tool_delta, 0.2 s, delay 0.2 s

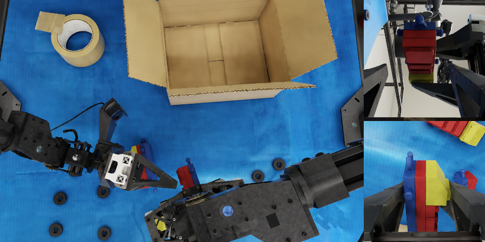R 33 524 -35, 1 100 0, -94 1 -35, 38. L -15 531 6, 97 0 -23, 0 -100 1, 56. Camera 681, 2 98 21, 100 -2 0

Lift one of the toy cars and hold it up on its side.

R500501491498500500486 L500505532499498500500
